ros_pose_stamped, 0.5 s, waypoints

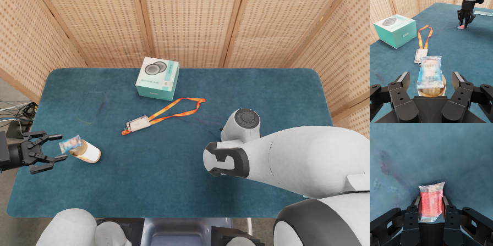R 403 -171 21, 0 0 -100, -91 42 0, 31. L 300 416 195, 45 -72 -53, -85 -53 -1, 68. Camera 166 -19 859, 37 3 -93, 10 -99 1
right_pose: {position: {x: 0.4034, y: -0.1711, z: 0.0209}, orientation: {x: 0.537, y: -0.844, z: -0.001, w: 0.001}}
right_gripper: {position: 0.0305}
left_pose: {position: {x: 0.3000, y: 0.4157, z: 0.1945}, orientation: {x: 0.764, y: -0.426, z: 0.425, w: 0.232}}
left_gripper: {position: 0.0679}

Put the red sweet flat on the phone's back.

right_pose: {position: {x: 0.4008, y: -0.1839, z: 0.0572}, orientation: {x: 0.537, y: -0.844, z: -0.001, w: 0.000}}
right_gripper: {position: 0.0154}
left_pose: {position: {x: 0.2886, y: 0.4249, z: 0.2152}, orientation: {x: 0.780, y: -0.440, z: 0.395, w: 0.206}}
left_gripper: {position: 0.0762}
